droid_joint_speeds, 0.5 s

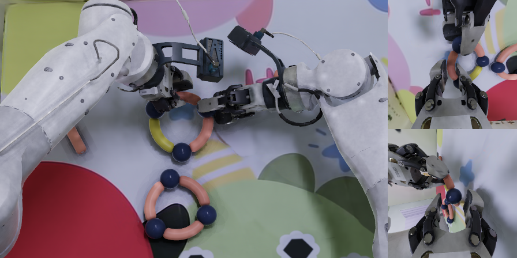R joints -46 -77 58 -38 -1 -18 75, 514 -22 56, 2 90 -45, 23 -44 -87, 51. L joints 17 -85 10 -36 35 -56 -23, 536 26 60, -1 -43 -91, -100 4 -1, 19. Camera 133 23 1036, 33 -2 -94, -5 -100 0

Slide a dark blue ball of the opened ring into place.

[0.01, 0.03, -0.08, 0.00, 0.06, 0.00, -0.03, 1.00, -0.01, -0.01, 0.05, 0.00, -0.03, 0.00, 0.02, 1.00]
